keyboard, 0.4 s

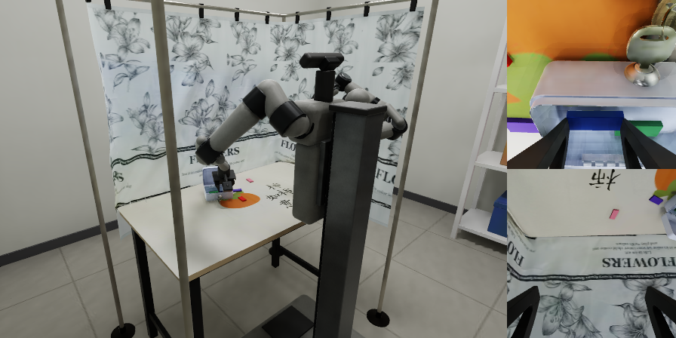R 229 269 1373, -39 83 39, -76 -5 -65, 89. L -141 587 1320, -7 96 28, -97 1 -26, 43. Camera 618, 0 34 94, 100 0 0

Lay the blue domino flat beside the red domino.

L> d38 r54 s6 q32 x7
